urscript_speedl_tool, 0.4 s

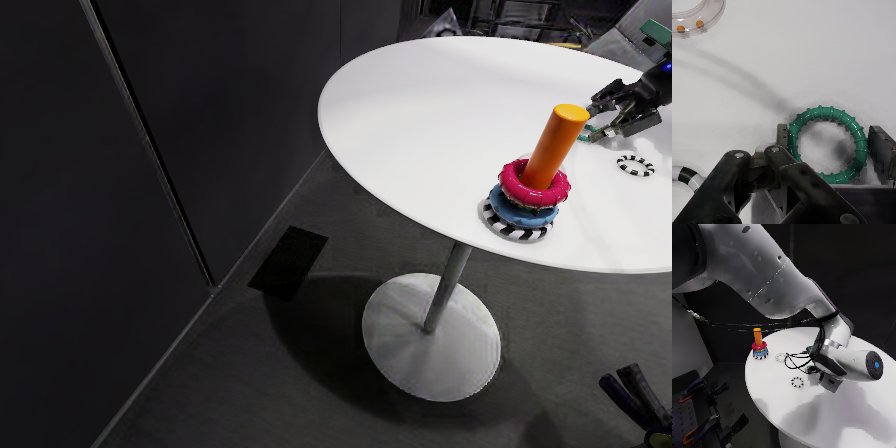R 517 399 649, -71 71 1, 3 1 100, 63. Camera 414, 0 73 69, 100 -1 0

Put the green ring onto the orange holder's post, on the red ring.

speedl(in_tool([0.042, -0.007, -0.036, 0.01, 0.00, -0.01]), a=5)
rq_move(191)
